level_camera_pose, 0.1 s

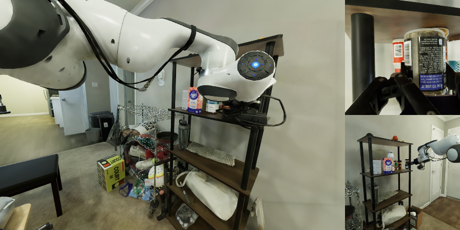R 317 53 545, 42 35 84, -89 0 45, 51. Camera 124, 1 20 98, 100 -5 0
R579513386542535584411500545051

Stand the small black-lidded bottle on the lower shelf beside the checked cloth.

R578513383542535584410500545011
